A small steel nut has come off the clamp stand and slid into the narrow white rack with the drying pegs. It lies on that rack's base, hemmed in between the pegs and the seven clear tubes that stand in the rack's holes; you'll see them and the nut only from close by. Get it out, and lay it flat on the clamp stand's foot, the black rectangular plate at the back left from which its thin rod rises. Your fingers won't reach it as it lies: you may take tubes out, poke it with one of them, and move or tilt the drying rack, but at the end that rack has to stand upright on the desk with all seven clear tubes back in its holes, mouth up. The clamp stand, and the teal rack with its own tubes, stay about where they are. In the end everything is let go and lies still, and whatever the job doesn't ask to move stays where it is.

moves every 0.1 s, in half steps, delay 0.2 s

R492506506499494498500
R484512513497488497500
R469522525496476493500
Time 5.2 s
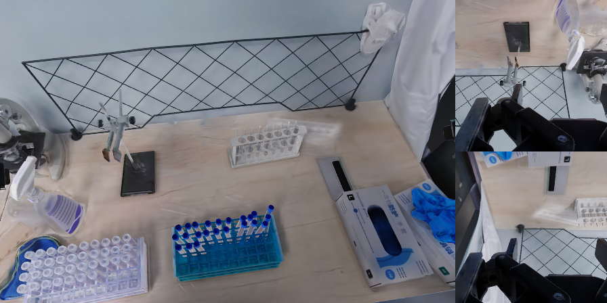C557 R597591317496589546401502488088e601546168 L418586294493586550401500486088e452548147

R455530538494466490500
R444538550492456490500
R440542557491450487500
R439542563489448487500
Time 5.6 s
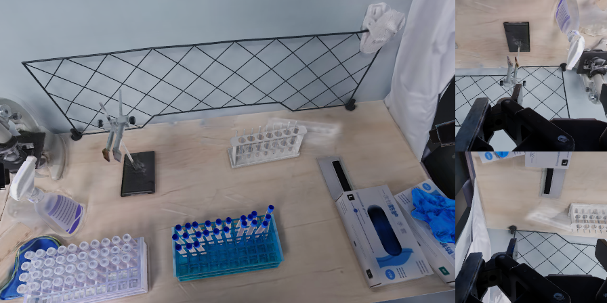C557 R591595320493590543404506474088e604542173 L418586294493586550401500486088e452548147

R440540565489446487500
R442538568489446485500
R441538570489446485500
R441538570489448485500
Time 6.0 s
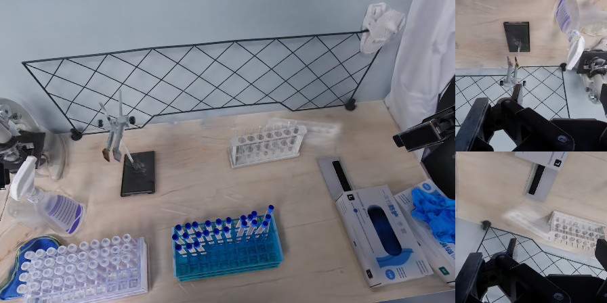C557 R581603327488593536415509449088e609534187 L418586294493586550401500486088e452548147

R441538570489448485500
R439540569489448485500
R439540569489448485500
R437540571489448487500
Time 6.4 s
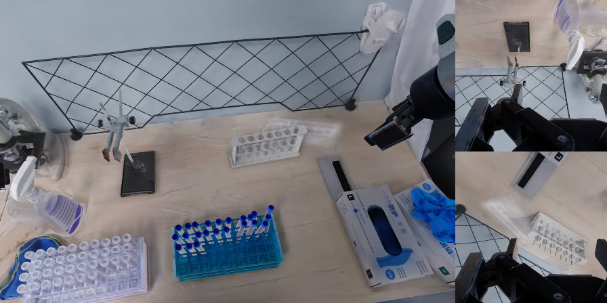C557 R572610335487596527432511427088e609526203 L418586294493586550401500486088e452548147

R435540570489448487500
R433540570488448489500
R433540568488448489500
R433542568488448489500
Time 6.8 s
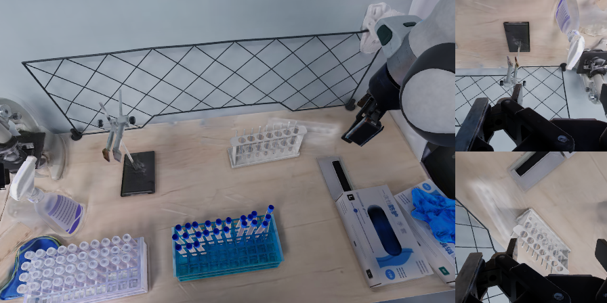C557 R563618343489598519455512411088e604522221 L418586294493586550401500486088e452548147

R434542564486448488500
R435542562485448488500
R435540562485448486500
R434544564486450488500
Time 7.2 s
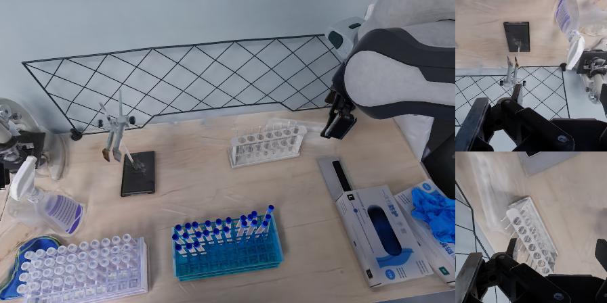C557 R553625351492599511481510402088e595521236 L418586294493586550401500486088e452548147

R432548563486452488500
R446538550488464491500
R449546545489472493500
R450552541491476496500
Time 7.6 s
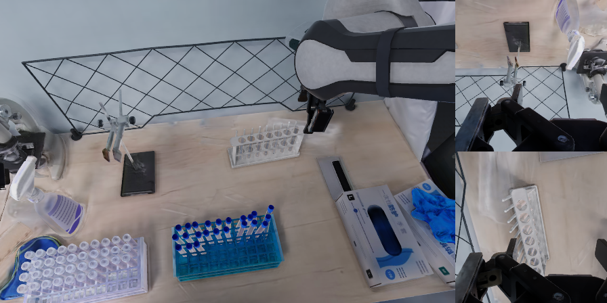C557 R545633359497600505506505400088e584524249 L418586294493586550401500486088e452548147

R448560541492478498500
R457546530492484498500
R462546529494488500500
R466542529496492501500
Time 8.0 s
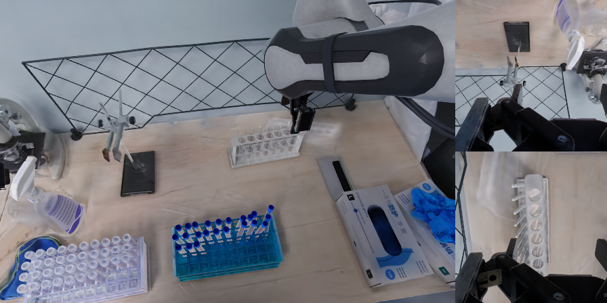C557 R539642364501600502516501401088e576529259 L418586294493586550401500486088e452548147

R471538526497494503500
R473534526
R475528525
R481520520
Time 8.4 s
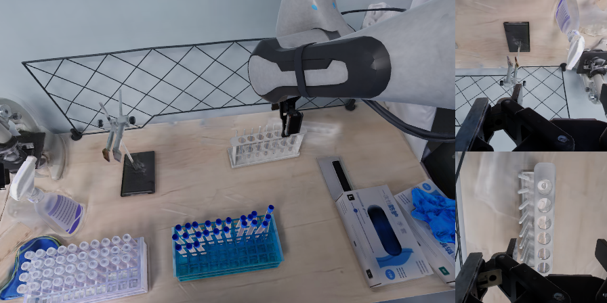C557 R536649366502600500519499402088e572533264 L418586294493586550401500486088e452548147

R481516518
R483514516
R483512516
R483514516
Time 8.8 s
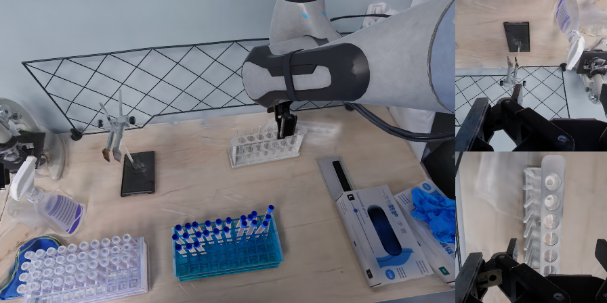C557 R534652368502600500519499402088e569535266 L418586294493586550401500486088e452548147

R483514516
R486512515
R488508514
R491502512
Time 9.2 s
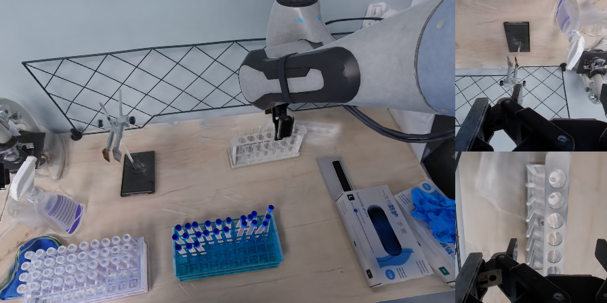C557 R533654368502600500519499402088e568536268 L418586294493586550401500486088e452548147

R491498512
R491496510500498506500
R491496510500498506500
R491498510
R492498508
R492498508
R492498508
R492498508
R494498509
R496498507
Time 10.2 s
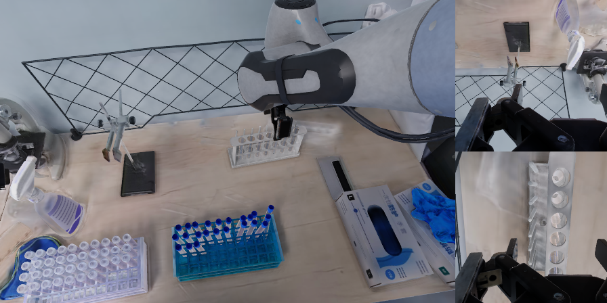C557 R532655369502600500520500402088e568536268 L418586294493586550401500486088e452548147

R497500505
R497500505
R495500503
R495500503
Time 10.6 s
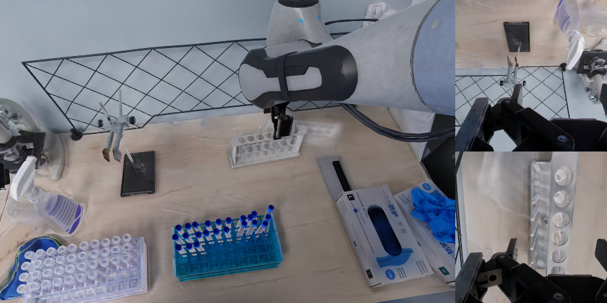C557 R532655370501600500520500402088e568536269 L418586294493586550401500486088e452548147

R495500503
R497500503
R497500503
R497500503
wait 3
R500512502
R500524502
R500534502
R500538500
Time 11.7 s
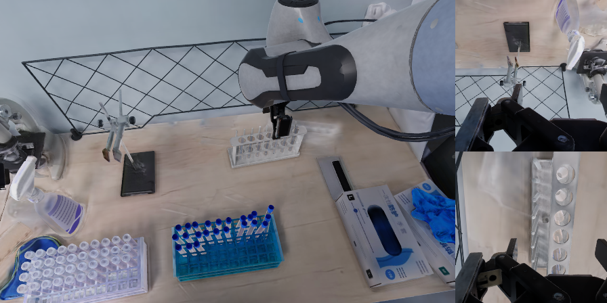C557 R532655370500600500520500402088e568537269 L418586294493586550401500486088e452548147

R500540500
R500538498
R502536499
R502532499
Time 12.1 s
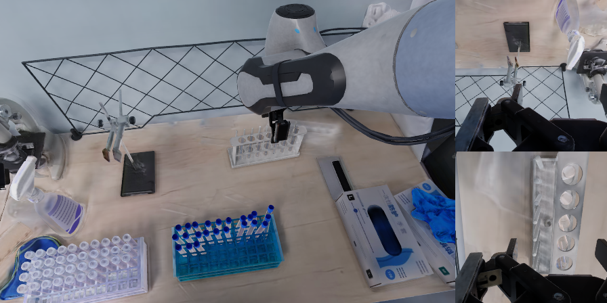C557 R531661370500600500520500402088e567539271 L418586294493586550401500486088e452548147

R503520497500500500460
R501510496500500500460
R499502496500500500460
R499498496500500500460
